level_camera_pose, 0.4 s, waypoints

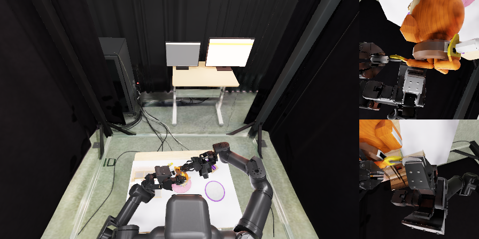R 39 986 467, -89 41 -17, -45 -85 28, 0. L 46 978 392, 96 23 16, 13 -88 46, 11. Camera 1211, 2 73 68, 100 -2 0
R510747367411541483455415528000 L512745348596523516513412546011

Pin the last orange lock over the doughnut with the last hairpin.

L512747348596524516514413547000
